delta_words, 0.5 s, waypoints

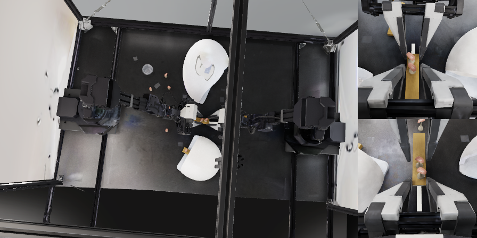R 116 1450 205, -80 60 9, 10 -1 100, 22. L 78 1424 209, 77 64 -9, -11 -1 -99, 23. Camera 1488, -1 99 15, 100 1 0

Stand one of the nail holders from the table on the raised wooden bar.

R right 0 tipaway 0 close 22 L left 60 up 12 away 15 tipaway 0 open 1
